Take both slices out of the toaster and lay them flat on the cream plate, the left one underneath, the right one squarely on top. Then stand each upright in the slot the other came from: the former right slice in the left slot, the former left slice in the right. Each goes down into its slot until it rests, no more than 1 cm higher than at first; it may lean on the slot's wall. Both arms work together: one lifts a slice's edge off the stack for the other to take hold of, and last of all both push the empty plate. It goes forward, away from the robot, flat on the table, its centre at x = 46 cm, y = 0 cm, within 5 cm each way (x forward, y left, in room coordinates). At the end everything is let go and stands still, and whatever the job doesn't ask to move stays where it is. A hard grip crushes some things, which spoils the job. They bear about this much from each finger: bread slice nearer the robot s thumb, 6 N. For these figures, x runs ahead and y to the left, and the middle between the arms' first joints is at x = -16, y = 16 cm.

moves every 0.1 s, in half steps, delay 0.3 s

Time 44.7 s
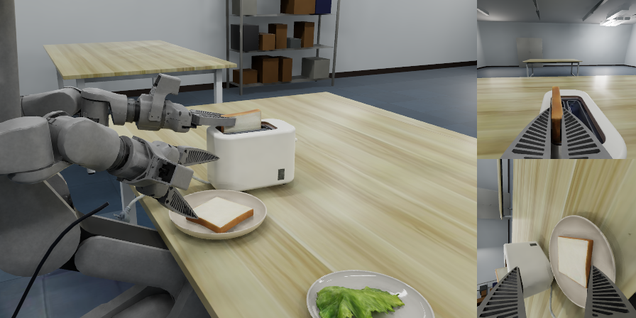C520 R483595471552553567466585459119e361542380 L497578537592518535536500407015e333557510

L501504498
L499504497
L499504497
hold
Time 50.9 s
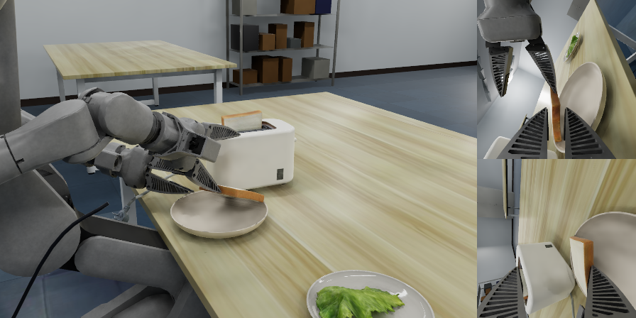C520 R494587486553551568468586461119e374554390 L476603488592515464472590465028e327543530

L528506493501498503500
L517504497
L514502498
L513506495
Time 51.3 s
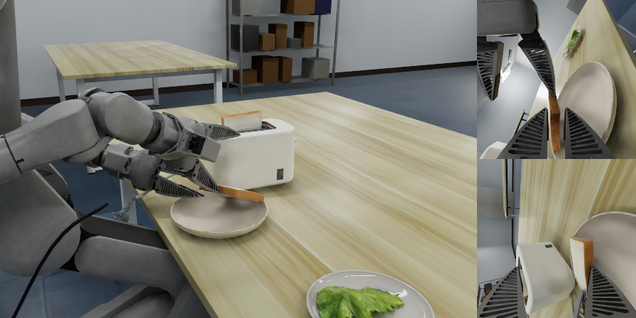C520 R494587486553551568468586461119e374554390 L482604485593518467470589465028e328547527

L512506497
L512506499
L510506498
L508506497
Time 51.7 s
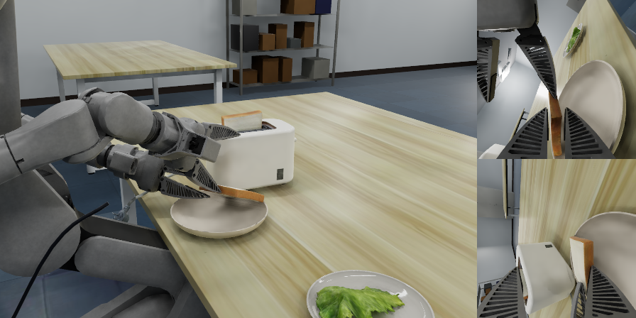C520 R494587486553551568468586461119e374554390 L485604484593518468470589465028e330549526

L508508497
L508508497
L504506500
L500506500
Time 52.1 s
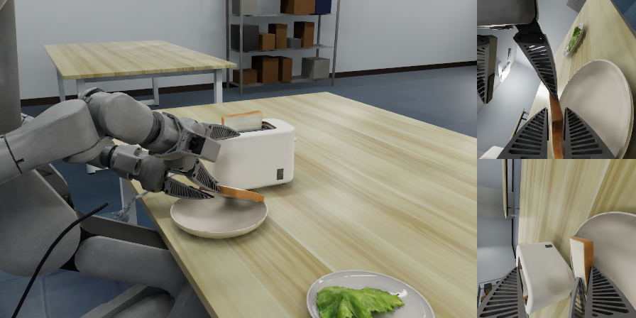C520 R494587486553551568468586461119e374554390 L487604484593518468470589465029e331550525

L498506499
L498506499
L498506499
L500504500
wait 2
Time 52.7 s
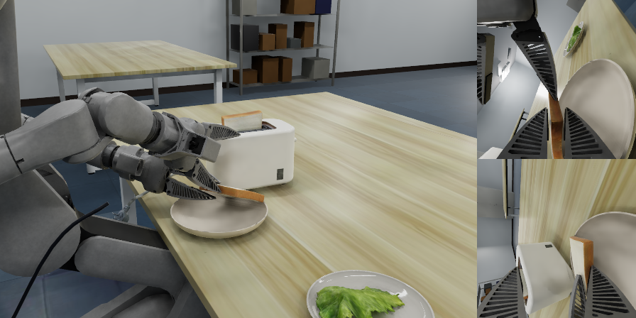C520 R494587486553551568468586461119e374554390 L488605484593519468470589465029e332551525

hold
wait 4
L500500500500500500484
L500500500500500500484
L500500500500500500492
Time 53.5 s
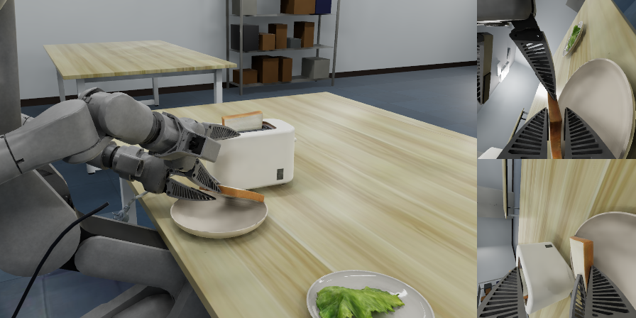C520 R494587486553551568468586461119e374554390 L488605484593519468470589465029e332551525

hold
hold
hold
hold
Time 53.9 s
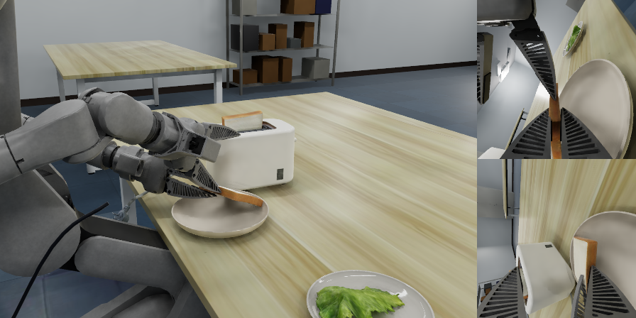C520 R494587486553551568468586461119e374554390 L488605484593519468470589465015e332551525

hold
R490502489 L498488499
R479504475 L496476500
R467510453 L495456502
R457514442 L496446503
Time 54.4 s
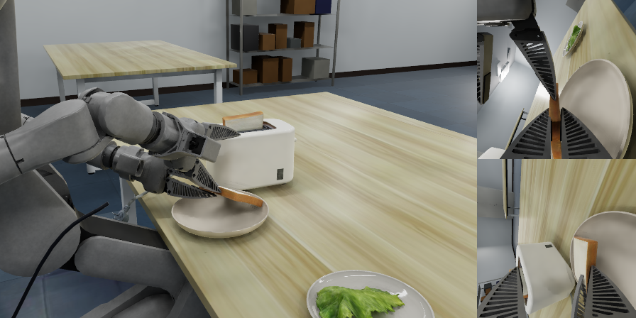C520 R493587485553551568468586461119e372553388 L488604483593519468470589465015e332551525

R450516441 L499442502
R458512458495494496500 L513438506496498498500
R470510475491490491500 L527436508494496499500
R478508481488490488500 L534434512494494499500
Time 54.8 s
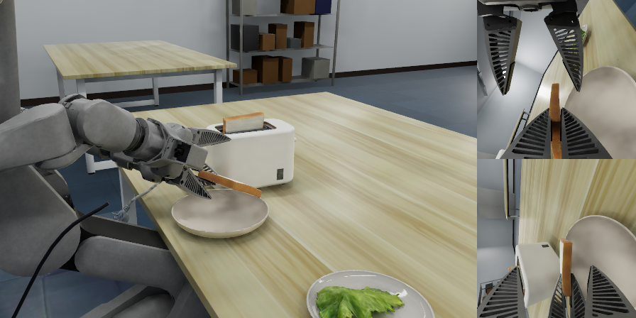C520 R487588475554550568468587462119e366547381 L488595484593519468470589465015e330549525

R484506486487488485500 L537428515495494497500
R489506490485486484500 L539426516493494497500
R492504494484486483500 L541428517492494498500
R495502496492492489500 L525452512
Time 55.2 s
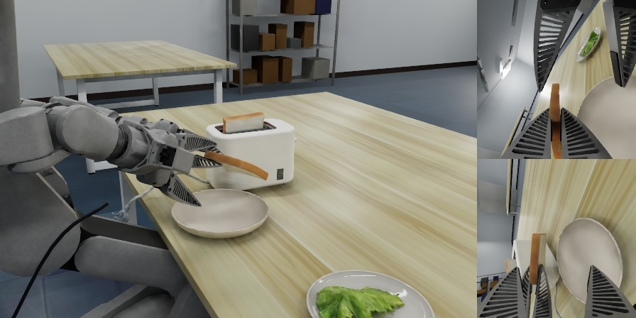C520 R483589472553550568476586455119e363542374 L492585485593519470470587461015e330549525

R493500497492490489500 L525452516495496497500
R492504494485486484500 L531444524489494499500
R491504496485486484500 L531440524490492498500
R490506493484486482500 L529442532484490497500
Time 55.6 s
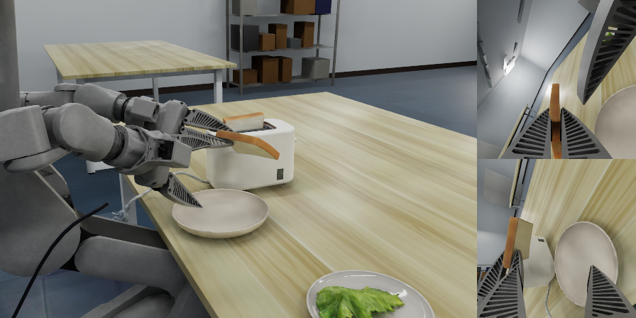C520 R481589471553551568488584447119e364541369 L499574487594517472471585456015e333552524

R489506490482482478500 L531444541476488500500
R488504497487488485500 L521460534485492499500
R489508495485486484500 L518462537480490500500
R486508493483482481500 L520462547471486500500
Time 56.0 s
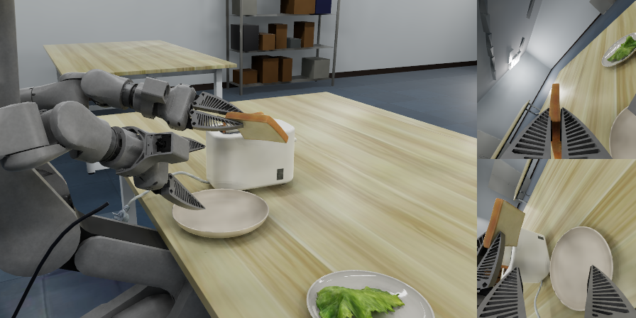C520 R480590469553551568505578437119e366540364 L505563493596515476474579444015e337555522

R485512489480480477500 L517460552470482499500
R484516486479480475500 L513464548471480502500
R483520485479480475500 L504470542471478502500
R479522488480480477500 L501476536471478500500
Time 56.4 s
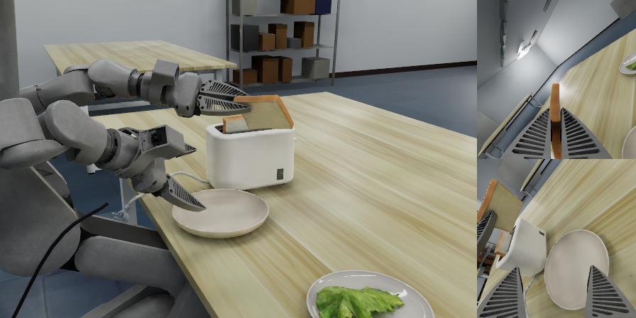C520 R478591468553552567523568430119e368538357 L508557501598511482479567429015e339559517

R478526485479480479500 L493484530471476500500
R477528483480480477500 L487490527471474500500
R477530483480480477500 L484492528473472501500
R475534482479480479500 L484494528475472501500
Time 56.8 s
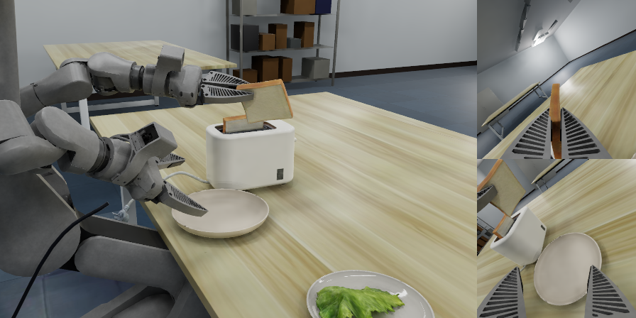C520 R476594465553552567541553426119e371535350 L509553508599511494489554416015e340562509

R475532482480480477500 L484494530475472501500
R475532482480480477500 L483496532473472501500
R475534484479482479500 L483500536477472502500
R478530485483484481500 L485506537482474505500
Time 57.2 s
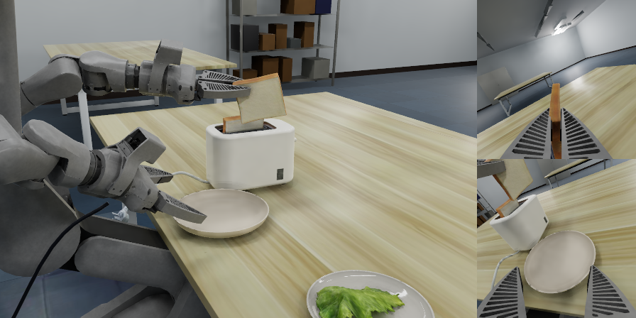C520 R472599462553552566559533426119e374530342 L506552512599512510505537407015e341563496

R486522487487488485500 L489504528488480503500
R490518489489490490500 L492504523493484501500
R492514489491494491500 L492504523496486503500
R494514490493494492500 L491508518496488503500
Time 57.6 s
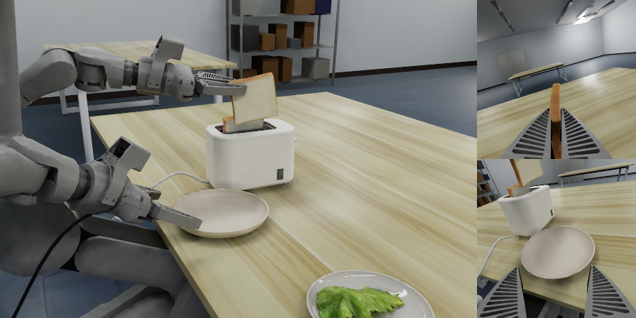C520 R468605459553553566572513432119e378526337 L504553518595517526522522405015e344564484

R493514492494496495500 L494504517496490503500
R494512493495496496500 L496504514496492503500e508504502
R494510493495496496500e514496489 L496502514497492501500e506504505
R495510491494496495500e514496489 L497500512498494499500
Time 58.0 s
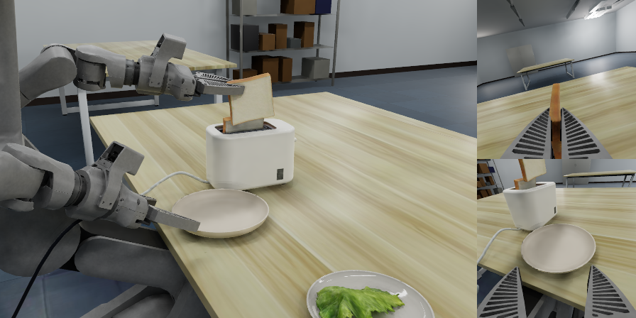C520 R467606458553553566575507434119e380525335 L503554521593519533529520406015e346564481

R494510493494496495500 L495502511497494501500
R496508494 L496502509
R498506495 L498498508
R500504496 L499496506
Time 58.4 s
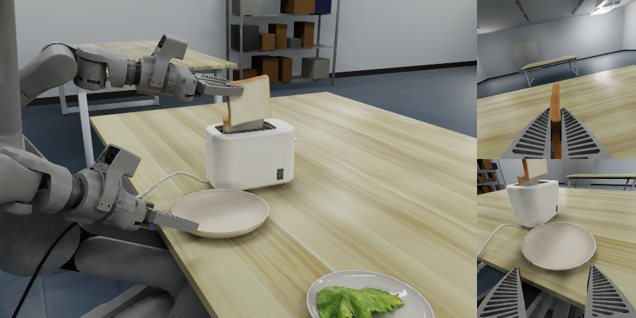C520 R466608457553553566577502436119e382525333 L502555523591522537533519407015e348564480

R502504496 L497496505
R502504496 L497496505
R502504496 L497496505
L498498504
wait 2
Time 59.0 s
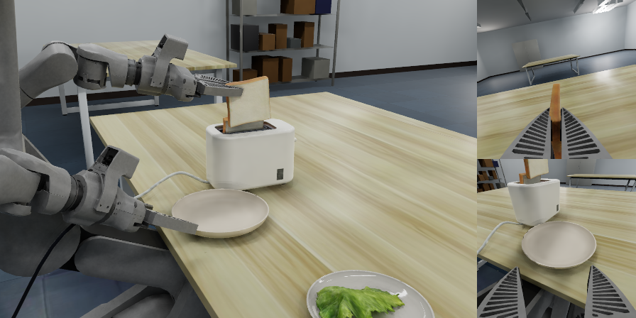C520 R466608456553553566577501436119e382524333 L502555524590522537534518408015e348564480

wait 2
L502518501505498503500
L502538501509498504500
L502552496508500506500
L500558500506502505500
L499556502507502503500e476496522
